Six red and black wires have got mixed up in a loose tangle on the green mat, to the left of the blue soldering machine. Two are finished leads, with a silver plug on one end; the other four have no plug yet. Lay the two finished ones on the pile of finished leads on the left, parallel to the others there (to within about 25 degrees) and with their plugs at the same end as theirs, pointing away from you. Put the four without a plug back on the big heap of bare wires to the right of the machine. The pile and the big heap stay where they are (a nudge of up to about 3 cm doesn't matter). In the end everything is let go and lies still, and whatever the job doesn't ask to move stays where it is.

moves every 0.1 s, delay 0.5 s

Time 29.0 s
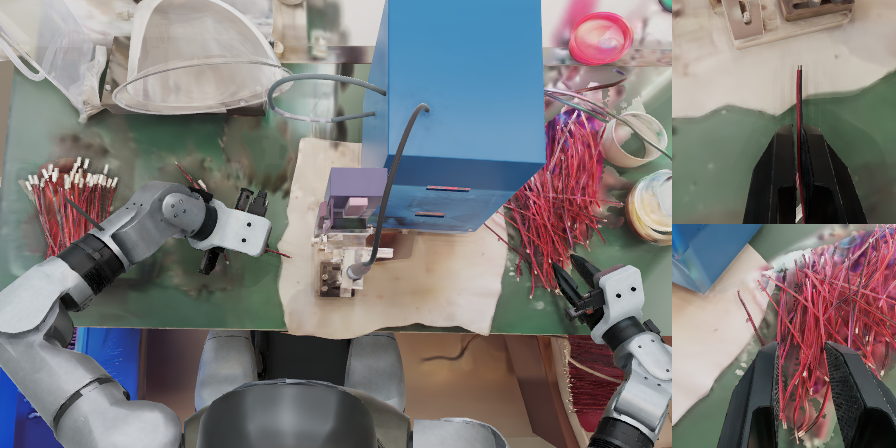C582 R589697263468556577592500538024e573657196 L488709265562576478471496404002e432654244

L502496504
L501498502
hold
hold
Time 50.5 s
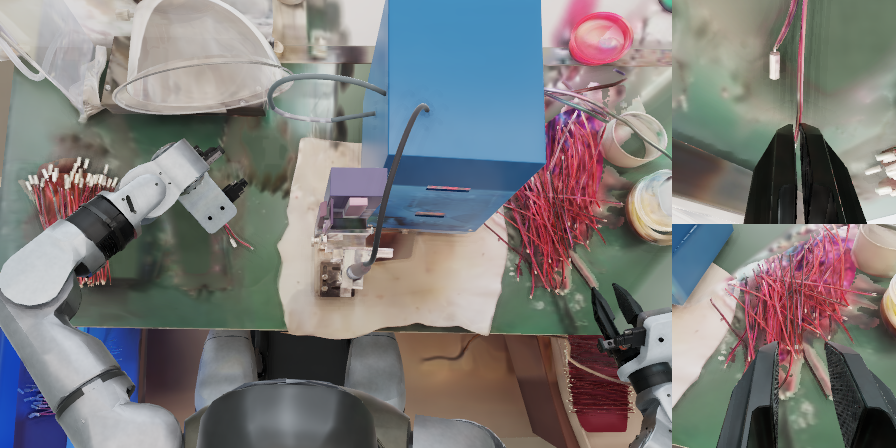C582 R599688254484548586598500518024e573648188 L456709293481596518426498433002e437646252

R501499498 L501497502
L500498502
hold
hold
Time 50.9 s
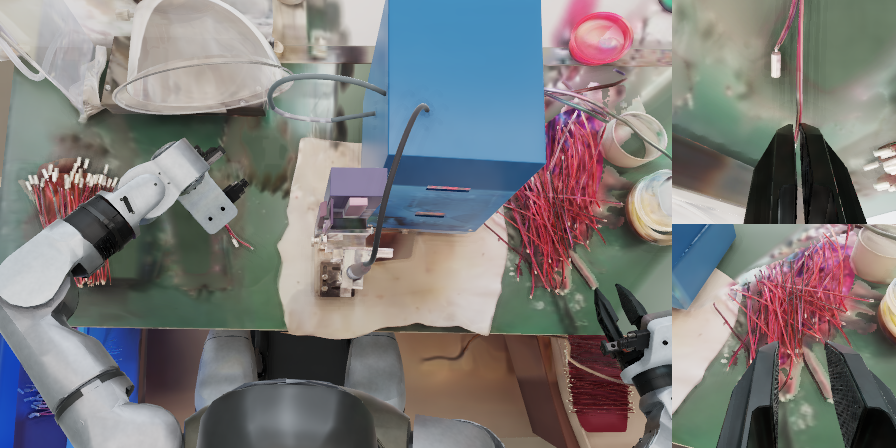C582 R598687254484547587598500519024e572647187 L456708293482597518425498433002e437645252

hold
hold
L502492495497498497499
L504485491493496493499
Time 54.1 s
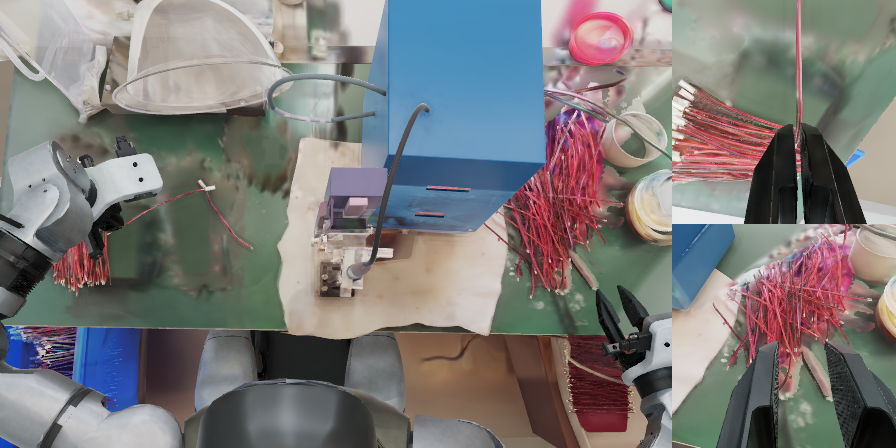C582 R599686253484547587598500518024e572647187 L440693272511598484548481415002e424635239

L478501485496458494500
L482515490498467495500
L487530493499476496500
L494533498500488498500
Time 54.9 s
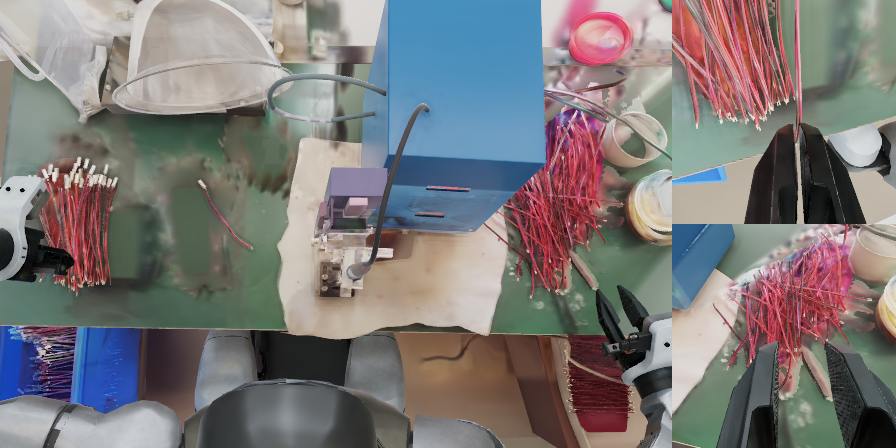C582 R599686253484547587598500518024e572647187 L426697261533594493594467494002e420636230

L495508495
L495504494
L495504493
L496504493
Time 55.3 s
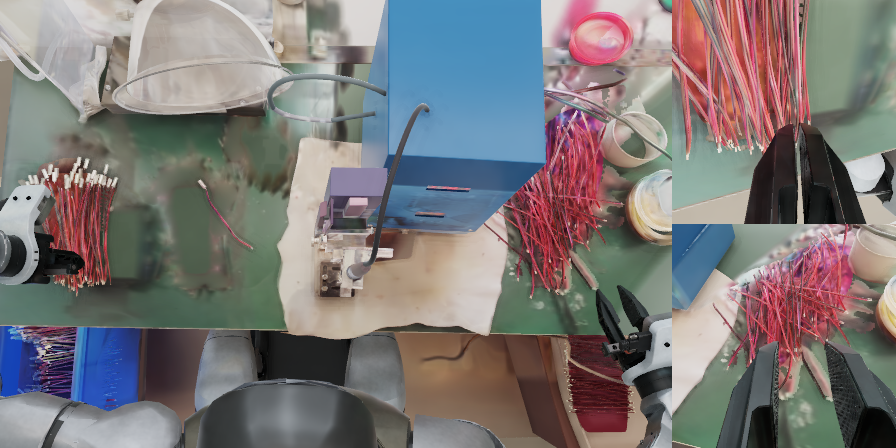C582 R599686253484547587598500518024e572647187 L426706262535594497594465499001e420641230

L496504494
L497503495
L497502497
L498501498
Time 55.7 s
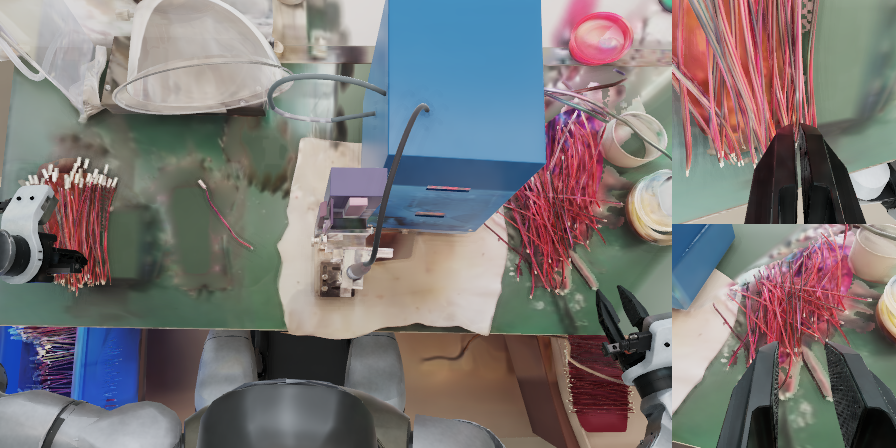C582 R599686253484547587598500518024e572647187 L425708262535594497594465499001e421642231

hold
hold
hold
L500500500500500500514
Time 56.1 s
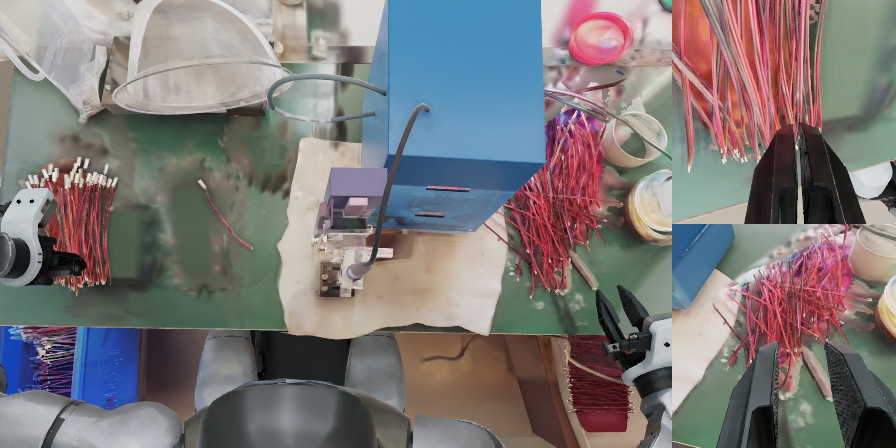C582 R599686253484547587598500518024e572647187 L425709261534594496594465500001e421642231

L500500500500500500514
L500500500500500500510
hold
hold
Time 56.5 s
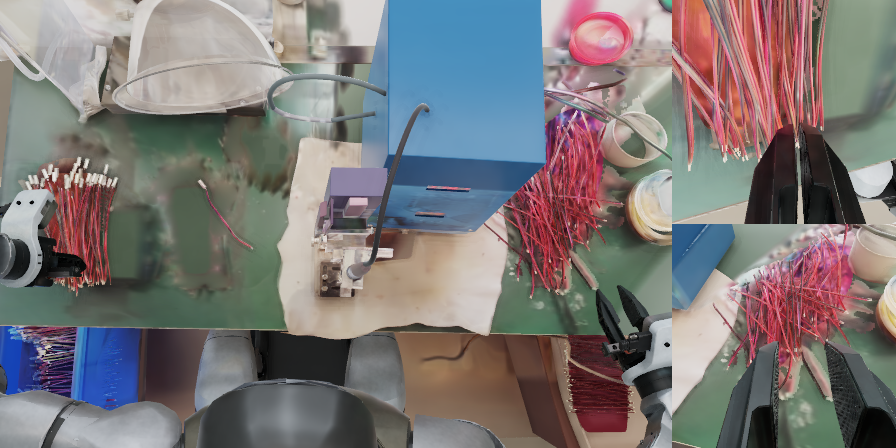C582 R599686253484547587598500518024e572647187 L425709261535594496594465500001e421643231

hold
L501490501505502500500
L503479502511505501500
L517479506512519500500
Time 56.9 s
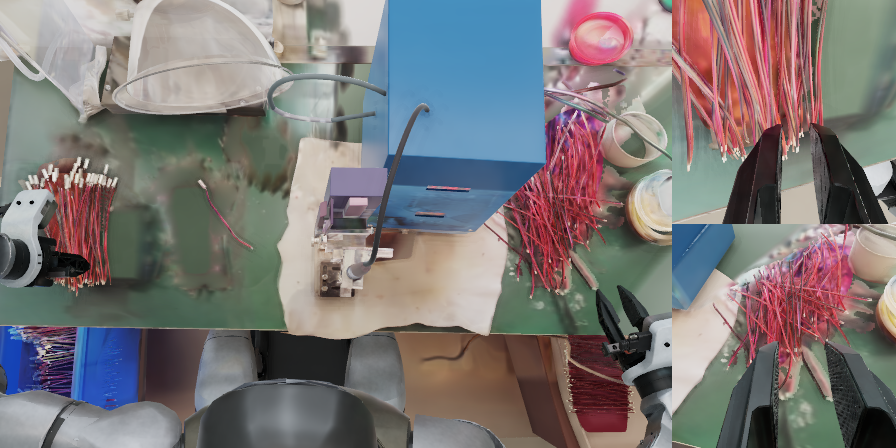C582 R599686253484547587598500518024e572647187 L425709261535594496594465500014e421642230

L530482513511532500500
L534493513507540502500
L529499509504542505500
L529503508503543505500
L526503507503543506500
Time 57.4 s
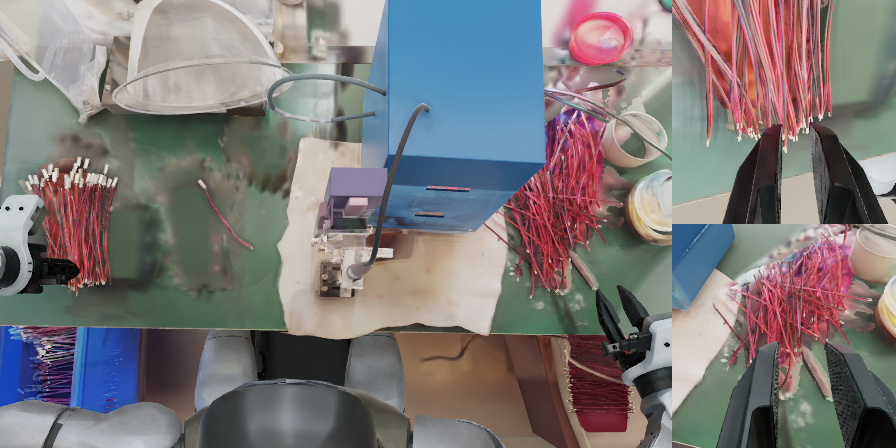C582 R599686253484547587598500518024e572647187 L423705260531595500595469495014e419639227

L526503508504542506500
L527503508504543505500
L527503509505543505500
L528502509505543504500e509511516
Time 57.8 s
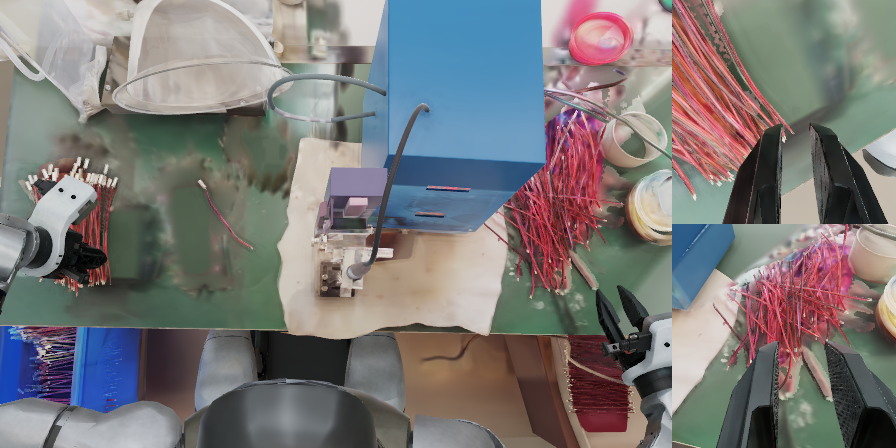C582 R599686253484547587598500518024e572647187 L434702264529595494583472452014e420638229

L529502509506544503500e510511516
L529501511507544502500
L529500512508544501500
L530501511507544500500
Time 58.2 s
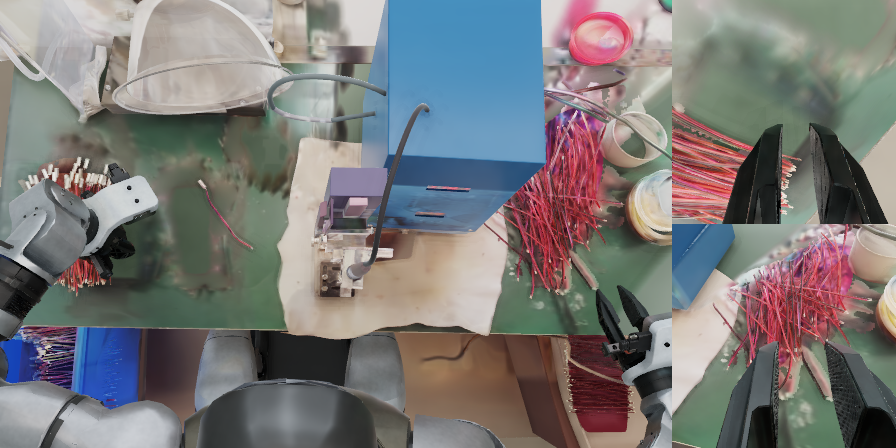C582 R599686253484547587598500518024e572647187 L443703267519597486550478416014e422640235

L529501511507543499500
L530501511507543498500
L530501511507543498500
L530500511507543497500
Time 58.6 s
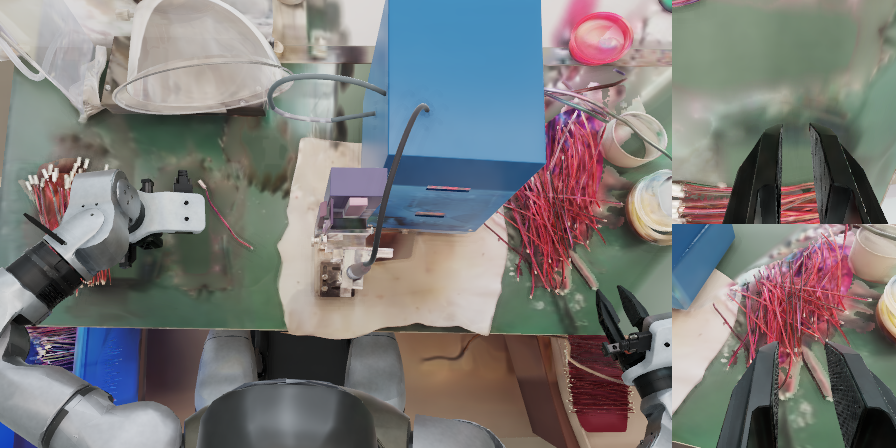C582 R599686253484547587598500518024e572647187 L452705269508599485503485401014e426644241

L526499510506537497500
L521499509505530497500
L514498506503518498500
L509497504502509499500
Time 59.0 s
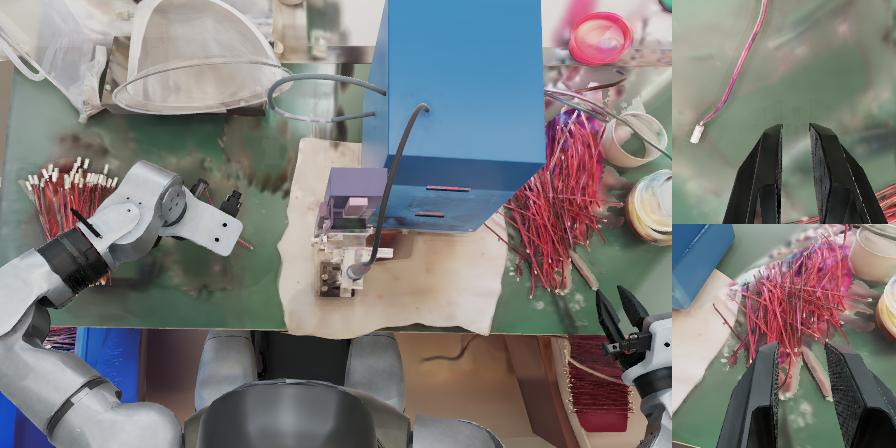C582 R599686253484547587598500518024e572647187 L462706272503599489454492412014e430645246

L506496503501503499500
L507496503
L507496503
L507495503502502498500
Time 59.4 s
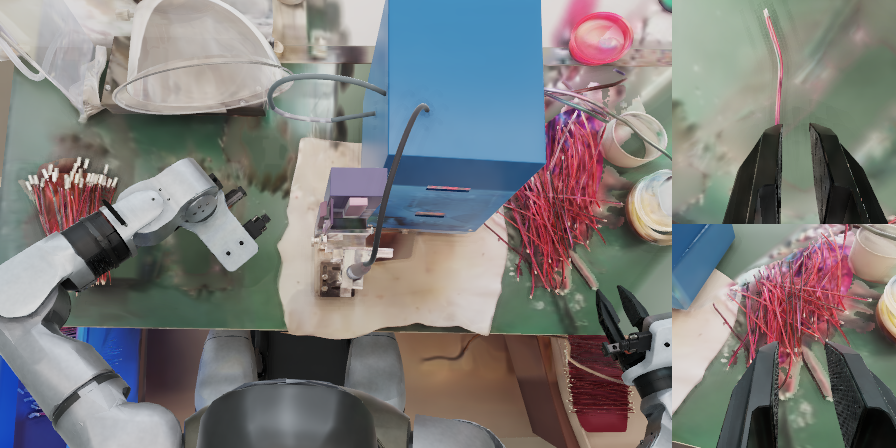C582 R599686253484547587598500518024e572647187 L469707275503600493423497437014e434646250

L505496502
L503497501
L502498501
hold
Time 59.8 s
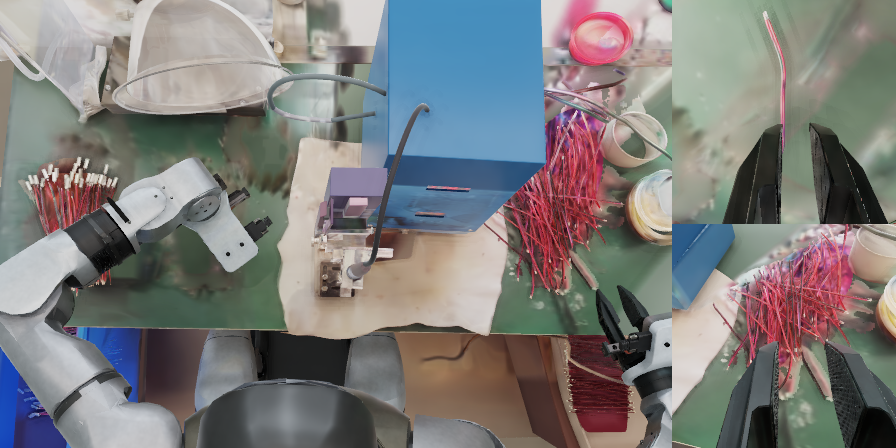C582 R599686253484547587598500518024e572647187 L470707275502600493420498440014e435646250

hold
hold
hold
L499508502
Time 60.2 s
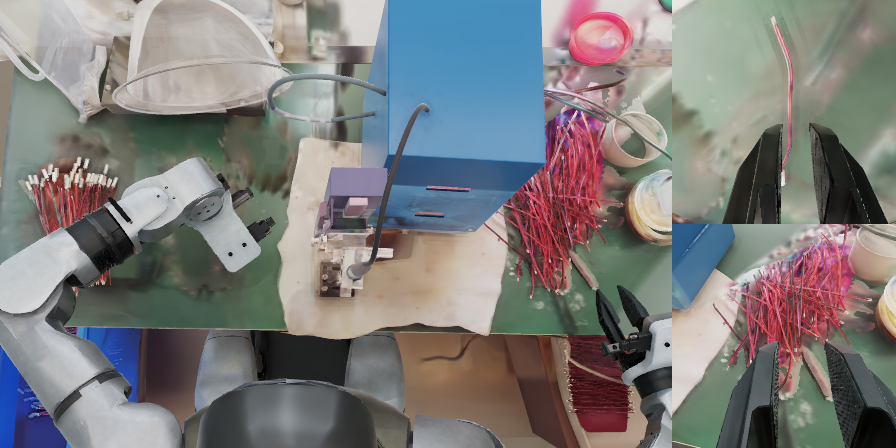C582 R599686253484547587598500518024e572647187 L471706275503600494419499441014e435646251

L499515502500498500500
L498520501
L497522498
L498519498
L498516497
L498510497
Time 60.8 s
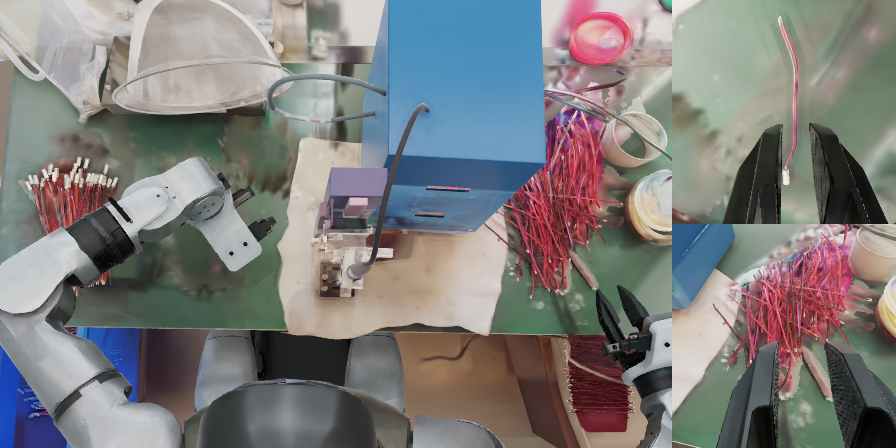C582 R599686253484547587598500518024e572647187 L471707276504600495419501441014e435646251

L498506496
L498504496498501501487
L499504496498501501487
L499504496
